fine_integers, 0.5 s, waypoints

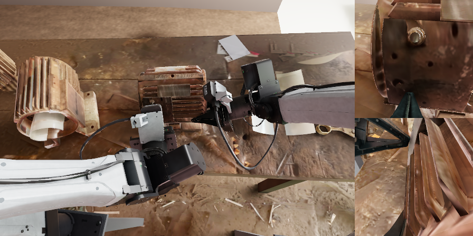R 302 -3 73, -13 93 -35, 99 13 -1, 16. L 268 108 93, 90 23 -38, 25 -97 0, 0. Camera 52 -1 554, 45 9 -89, 10 -99 -5
30205,-303,7278,-13577,-15381,-9251,1552,26819,10759,9339,-24770,-3172,-16684,0

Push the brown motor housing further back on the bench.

36021,1530,9828,-13240,-15880,-10638,0,30481,13380,9733,-24248,-3631,-16538,0
